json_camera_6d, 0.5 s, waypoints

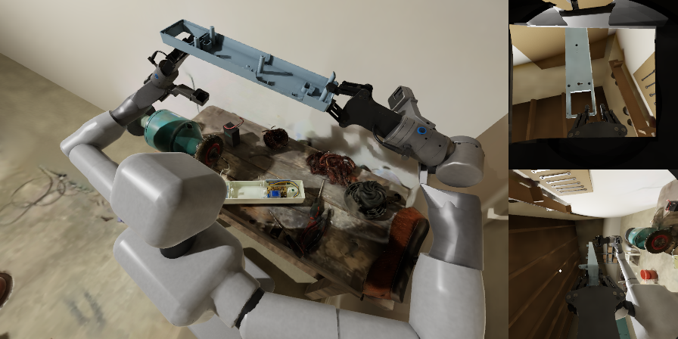R 151 -154 413, -81 -55 22, -12 53 84, 21. L -156 -312 493, 66 -15 -74, 41 -75 52, 28. Camera 791, 0 -57 -82
{"right": {"position": [0.151, -0.154, 0.413], "rotation": [0.580, -0.650, 0.491, -0.123, 0.526, 0.842], "gripper": 0.021}, "left": {"position": [-0.156, -0.312, 0.493], "rotation": [0.626, 0.647, 0.435, 0.412, -0.748, 0.520], "gripper": 0.028}}

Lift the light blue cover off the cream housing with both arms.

{"right": {"position": [0.161, -0.155, 0.404], "rotation": [0.578, -0.653, 0.489, -0.122, 0.523, 0.843], "gripper": 0.000}, "left": {"position": [-0.165, -0.310, 0.505], "rotation": [0.626, 0.648, 0.433, 0.412, -0.747, 0.522], "gripper": 0.029}}
